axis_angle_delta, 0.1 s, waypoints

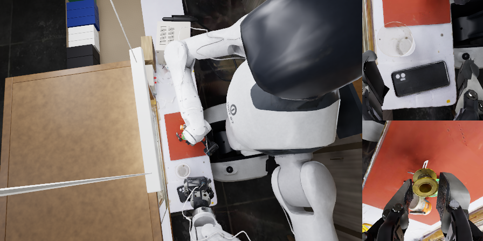R 227 4 55, -2 0 -100, 82 57 -2, 30. L 258 213 208, -5 -68 -73, -100 7 0, 90. Camera 318 149 1094, -4 -24 -97, -99 16 0

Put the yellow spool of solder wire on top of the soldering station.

right position: 0.6 -0.1 2.2; rotation: 0.05 -0.99 0.13 0.9; gripper: 0.0
left position: 0.1 0.0 0.0; rotation: -0.83 -0.40 0.39 0.4
